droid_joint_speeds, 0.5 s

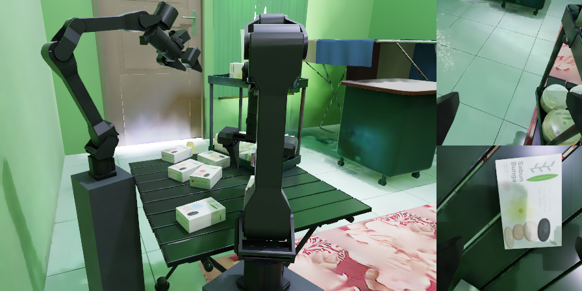R joints 42 93 68 -59 -2 16, 223 -100 85, 5 9 -99, 44 -90 -6, 86. L joints 0 69 75 -43 0 -1, 353 311 297, 80 0 -60, 1 -100 1, 85. Camera -328 -551 373, 65 69 -31, 73 -69 0

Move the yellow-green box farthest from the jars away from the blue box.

[-0.03, 0.07, -0.03, 0.14, 0.05, -0.20, 0.00, 0.00, 0.00, 0.00, 0.00, 0.00, 0.00, 0.01]
